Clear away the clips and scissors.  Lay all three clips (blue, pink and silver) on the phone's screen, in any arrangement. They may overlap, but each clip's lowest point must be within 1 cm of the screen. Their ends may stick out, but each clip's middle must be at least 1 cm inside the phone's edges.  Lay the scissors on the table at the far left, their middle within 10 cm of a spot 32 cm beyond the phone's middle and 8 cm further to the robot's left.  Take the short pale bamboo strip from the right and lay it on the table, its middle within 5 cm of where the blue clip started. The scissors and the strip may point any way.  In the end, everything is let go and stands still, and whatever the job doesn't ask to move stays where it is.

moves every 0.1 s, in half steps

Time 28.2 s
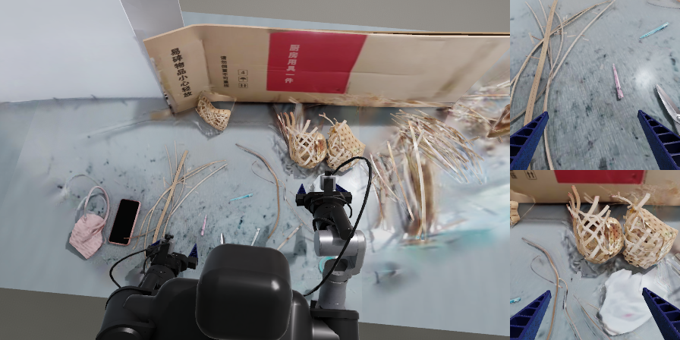C569 R554776343495559581600502506104e554771238 L440809303519560578597501476103e416744188

L509500507490500501495
L516502516480498502495
L526492533474496501461
L532492539468496502463e497590601
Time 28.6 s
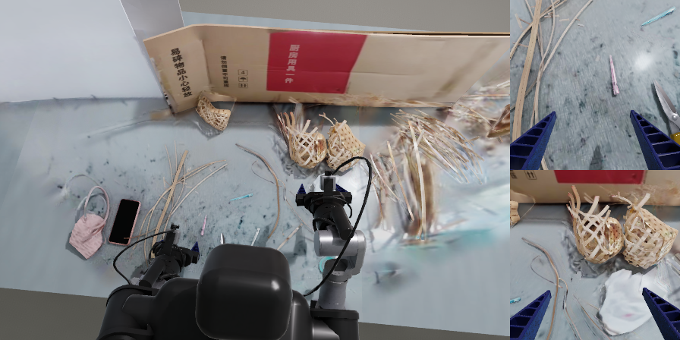C569 R554776343495559581600502506104e554771238 L444811305517574566598498478077e419754197

L535488544468498504460e487594634
L537492542466500506460
L534496538470498503469
L530500535474496503486e499538635
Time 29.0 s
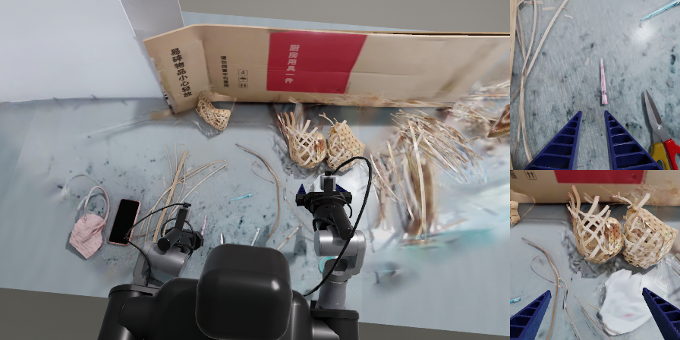C569 R554776343495559581600502506104e554771238 L450811311513588546598495481027e420769224

L523504528478496502500e483518619
L519506526480500504500
L516510520480500504500
L516512518484498502500e496498573
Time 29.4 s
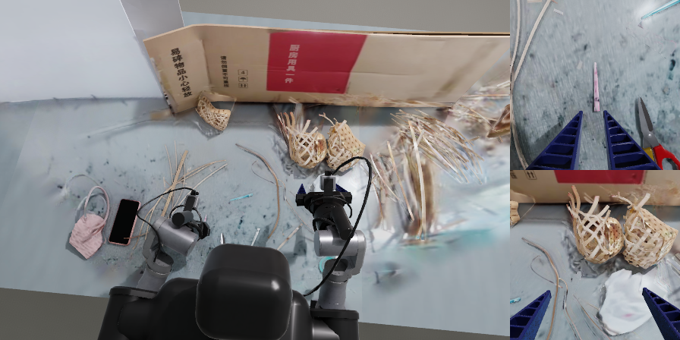C569 R554776343495559581600502506104e554771238 L454813316511594533598494483025e420772243

L512514515486498502500e481492560
L505514510488500503500
L505508506494500503500
L504510504e474490523
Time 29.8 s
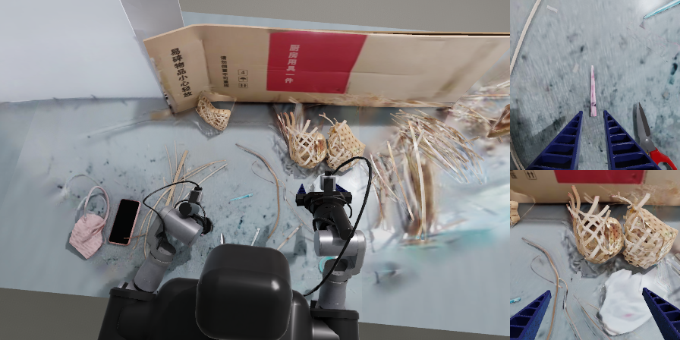C569 R554776343495559581600502506104e554771238 L456815317510596527599494485025e418770251

L504512504496498500500e467486526
L498510504
L502510504
L502512502e479490514
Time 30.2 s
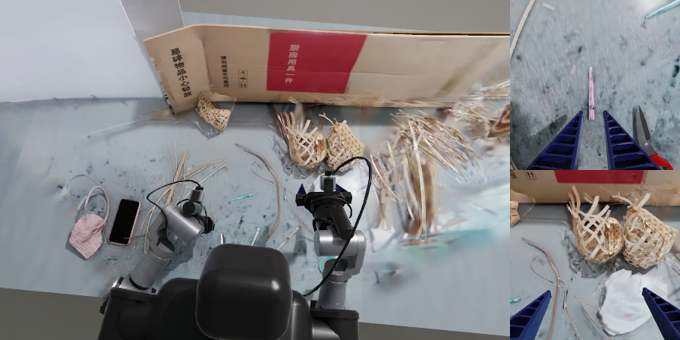C569 R554776343495559581600502506104e554771238 L456817318509596525599494485025e414769254

L500510500e474488517
L498504502
hold
hold
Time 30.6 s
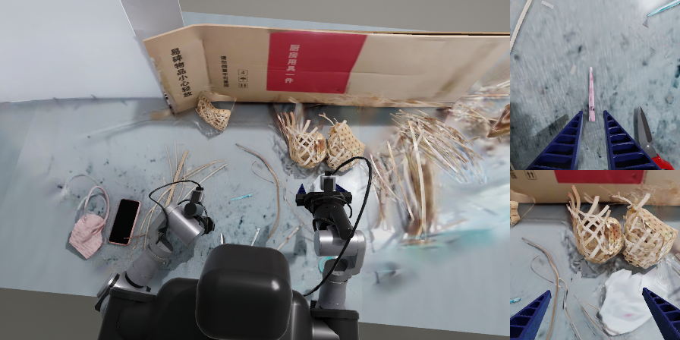C569 R554776343495559581600502506104e554771238 L456818318509596525599495485025e411768256

hold
L500518502498502500500
L500536504
L498542500
L498542496e487496495
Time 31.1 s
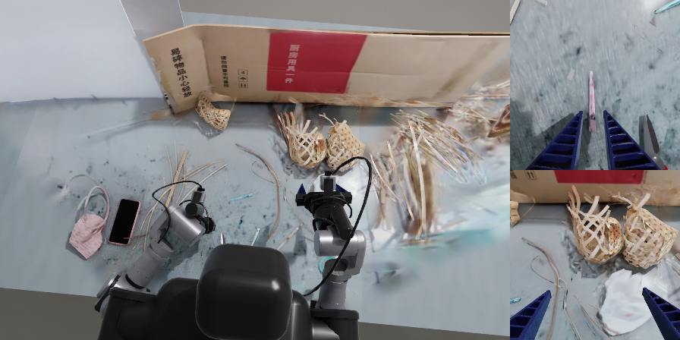C569 R554776343495559581600502506104e554771238 L457824319509596525599494485025e411768255

L500532496e486494500
L498522498
L500512500500500500493
L498508500500500500493
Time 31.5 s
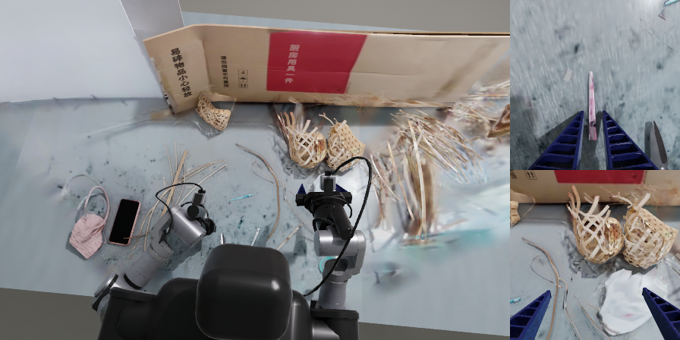C569 R554776343495559581600502506104e554771238 L457828319509596525599494485021e409767255

L498504498500500500477
L498502498500500502481
L498500500500500502493e489494507
Le487492509
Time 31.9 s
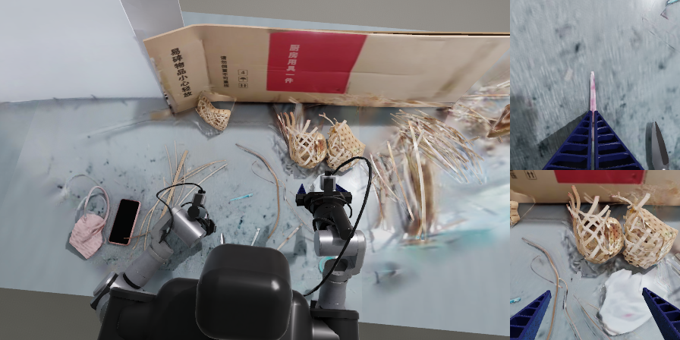C569 R554776343495559581600502506104e554771238 L456829318509597525599495485005e409767256

L500484500
L502470500
L502442502
L500426502
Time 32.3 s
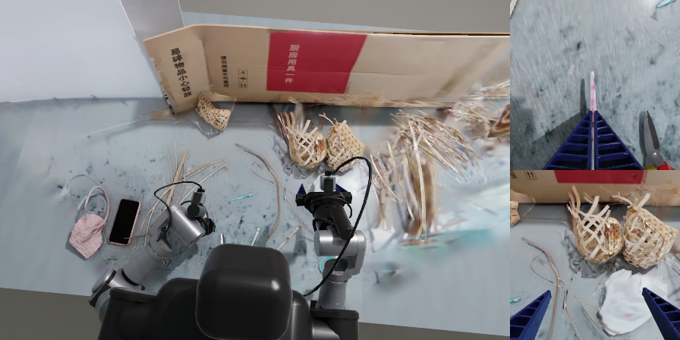C569 R554776343495559581600502506104e554771238 L456821318508597524599495485005e407766258

L501450506e485486524
L501482506e483488514
hold
hold
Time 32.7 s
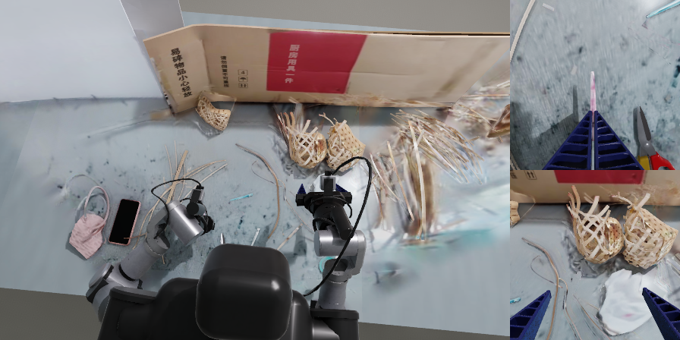C569 R554776343495559581600502506104e554771238 L456817318508597524599495485005e406764261

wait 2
L484484504500496498496
L466470506500492498496
L443478510500484502496
L435492511498482502496e448470502
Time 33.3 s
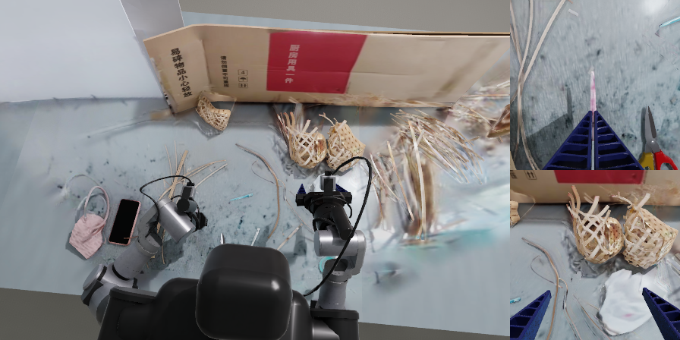C569 R554776343495559581600502506104e554771238 L449813320507597525600494492005e402762261

L429500510498480500496e439462499
L427500514500480502496
L429502510498480500496
L429502512498480500496
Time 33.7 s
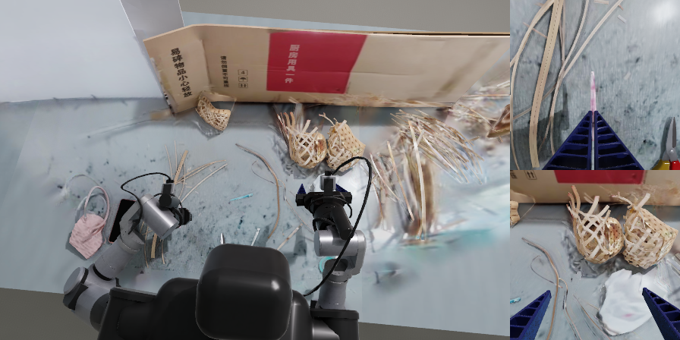C569 R554776343495559581600502506104e554771238 L435812322504597525600494506005e392756259

L427502512500480502496e457466491
L429502510500480500496e455462491
L427502510498480502496
L427502510498480502496
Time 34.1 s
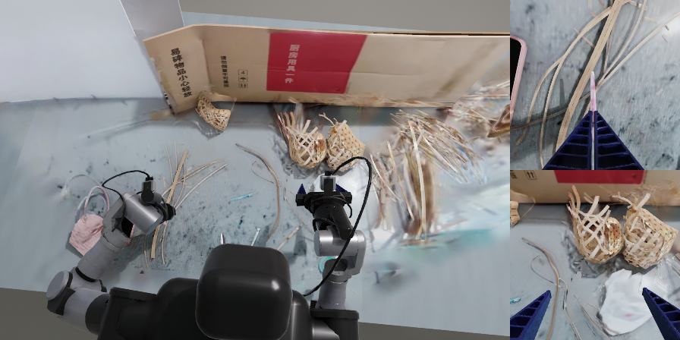C569 R554776343495559581600502506104e554771238 L423812324500597525598495518005e386751257

L427502512500480500496
L427502510500480500496
L427504510500478500496e477474488
L427504510500480502496e477476490
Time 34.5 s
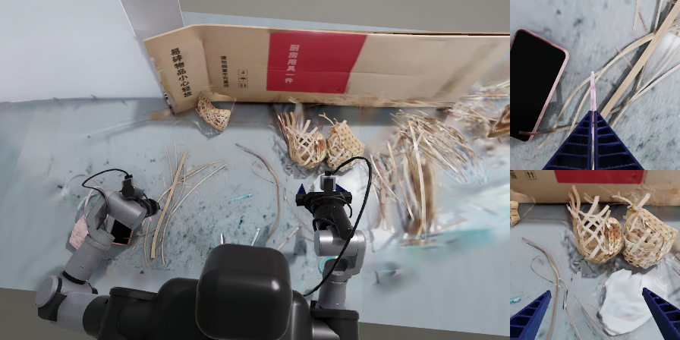C569 R554776343495559581600502506104e554771238 L407813327497597525594495533005e381747254

L426508508500480502496
L430512508500480500496
L430522508500480500496
L431528510500482500496
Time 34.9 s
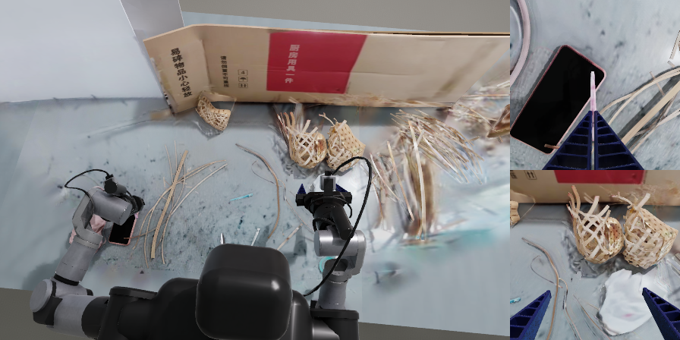C569 R554776343495559581600502506104e554771238 L393816330493596525589494545005e380745252

L448540506500486500496
L466550502500490500496
L485544496
L493532495
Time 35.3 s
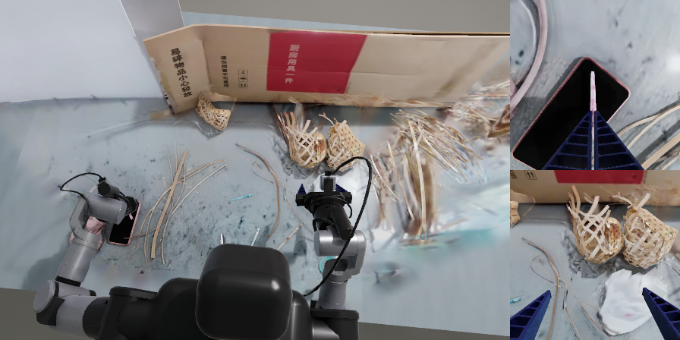C569 R554776343495559581600502506104e554771238 L387823331492596525586494550005e381747252

L500516498498498500516
L500506498498498500516
L500500498500500500512
hold
